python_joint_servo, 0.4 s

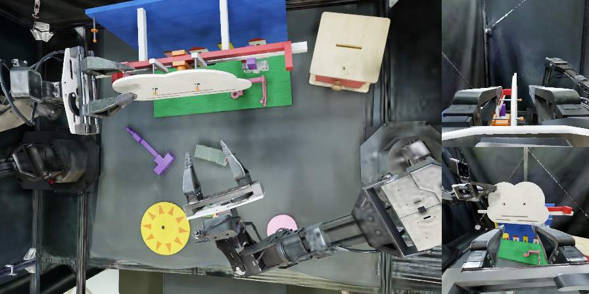R joints 28 14 14 -94 103 118, 18 -49 311, 94 31 17, 31 -95 0, 63. L joints 31 -24 38 47 -37 -46, 132 59 404, 8 -98 17, -100 -8 -1, 38. Camera 1 -209 875, 5 23 -97, 1 -97 -23
right.servo_j([0.482, 0.247, 0.248, -1.643, 1.802, 2.052])
right.gripper.move(0.063)
left.servo_j([0.542, -0.411, 0.658, 0.822, -0.645, -0.801])
left.gripper.move(0.038)

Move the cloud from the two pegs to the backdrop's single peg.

left.servo_j([0.535, -0.417, 0.667, 0.825, -0.646, -0.804])
left.gripper.move(0.036)
